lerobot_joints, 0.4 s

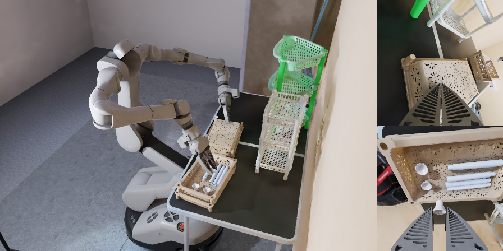R joints 10 -76 -103 -126 -45 18 67, 574 -284 169, 55 -11 -83, 19 98 0, 29. L joints 66 69 22 -77 -73 60 -47, 504 298 64, 33 -73 -60, -23 -68 70, 0. Camera 886 -1462 1253, -28 77 -56, 94 34 0
{"right_j1.pos": 9.9, "right_j2.pos": -76.2, "right_j3.pos": -103.0, "right_j4.pos": -126.4, "right_j5.pos": -44.8, "right_j6.pos": 18.3, "right_j7.pos": 66.5, "right_grip.pos": 24, "left_j1.pos": 66.3, "left_j2.pos": 69.0, "left_j3.pos": 22.2, "left_j4.pos": -76.8, "left_j5.pos": -73.1, "left_j6.pos": 59.8, "left_j7.pos": -47.1, "left_grip.pos": 0}

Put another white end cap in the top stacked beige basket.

{"right_j1.pos": 7.0, "right_j2.pos": -75.4, "right_j3.pos": -104.6, "right_j4.pos": -125.7, "right_j5.pos": -48.4, "right_j6.pos": 16.0, "right_j7.pos": 64.3, "right_grip.pos": 19, "left_j1.pos": 66.3, "left_j2.pos": 69.1, "left_j3.pos": 22.7, "left_j4.pos": -76.7, "left_j5.pos": -72.5, "left_j6.pos": 60.0, "left_j7.pos": -46.5, "left_grip.pos": 0}
